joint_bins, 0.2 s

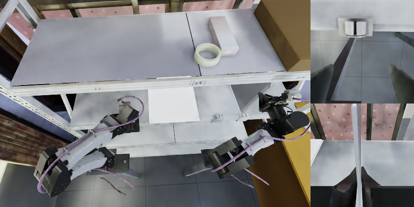R joints -68 48 24 31 -69 7, 234 -457 248, 100 3 4, 3 -100 -1, 5. L joints -42 61 35 -43 -19 -39, 172 203 62, 48 1 -88, 2 -100 -1, 86. Camera -120 50 884, 47 -1 -88, -5 -100 -2

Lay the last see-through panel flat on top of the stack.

149 94 121 93 148 108 0 138 118 124 126 131 136 255
